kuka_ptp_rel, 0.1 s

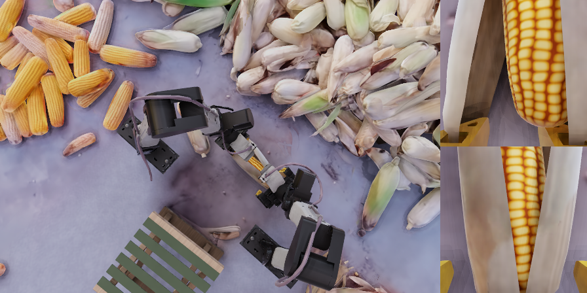R joints 22 100 20 3 -24 -59, 178 -124 38, 4 45 -89, 99 -10 -1, 89. L joints -36 112 32 9 23 52, 204 43 29, 3 -49 -87, -100 3 -4, 34. Camera 78 4 1186, 7 8 -99, 66 -75 -1

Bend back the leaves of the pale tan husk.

R: PTP_REL {A1 -1.86, A2 0.07, A3 0.42, A4 -2.06, A5 -0.26, A6 -2.71}
R: GRIP(89.5)
L: PTP_REL {A1 -0.05, A2 -0.12, A3 -0.35, A4 0.21, A5 0.57, A6 -0.19}
L: GRIP(50.3)
